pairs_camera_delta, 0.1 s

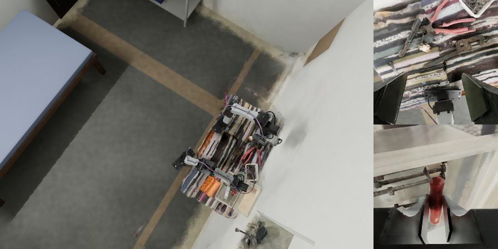R 395 510 1695, 35 30 89, 81 38 -45, 21. L 531 86 1512, 33 56 76, -74 65 -17, 87. Camera 1806, 0 -23 -97

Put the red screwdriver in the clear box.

R: position x=-8 y=-5 z=+9 rotation rx=+0.2 ry=-2.5 rz=+0.6 grip=-21 | L: position x=+0 y=+0 z=+0
